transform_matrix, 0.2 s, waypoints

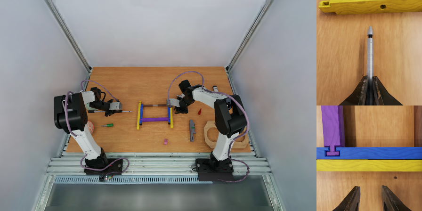R 327 -113 48, 0 37 -93, 100 -1 0, 25. L 335 256 32, 9 -67 -74, -99 -2 -10, 7. Camera -107 4 858, 51 0 -86, 0 -100 0
right matrix: 0.008 1.000 0.005 0.327 0.930 -0.009 0.367 -0.113 0.367 0.002 -0.930 0.048; gripper: 0.025
left matrix: -0.050 -0.994 0.093 0.335 -0.743 -0.025 -0.669 0.256 0.667 -0.103 -0.738 0.032; gripper: 0.007

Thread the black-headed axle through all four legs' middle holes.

right matrix: 0.010 1.000 0.006 0.327 0.930 -0.012 0.368 -0.113 0.368 0.002 -0.930 0.048; gripper: 0.024
left matrix: 0.015 -1.000 0.020 0.317 -0.702 -0.025 -0.712 0.240 0.712 -0.003 -0.702 0.019; gripper: 0.000
